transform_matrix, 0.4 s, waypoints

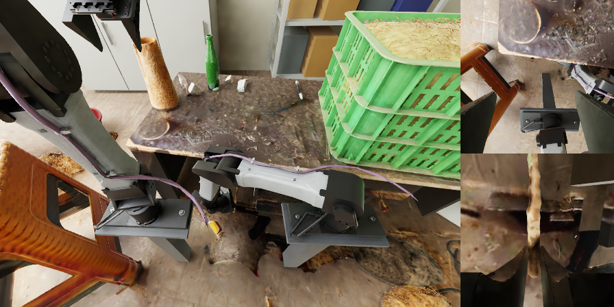R 206 24 73, 56 -39 -73, -5 -89 45, 13. L 267 279 771, 46 2 -89, 2 -100 -1, 87. Camera -176 4 917, 65 5 -76, 5 -100 -2
right matrix: 0.825 -0.047 0.564 0.206 0.218 -0.893 -0.394 0.024 0.522 0.448 -0.726 0.073; gripper: 0.013
left matrix: 0.885 0.015 0.465 0.267 0.007 -1.000 0.020 0.279 0.465 -0.015 -0.885 0.771; gripper: 0.087

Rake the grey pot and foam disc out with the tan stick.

right matrix: 0.850 -0.080 0.520 0.190 0.104 -0.943 -0.316 0.029 0.516 0.323 -0.793 0.080; gripper: 0.000
left matrix: 0.885 0.015 0.465 0.268 0.007 -1.000 0.020 0.279 0.466 -0.015 -0.885 0.771
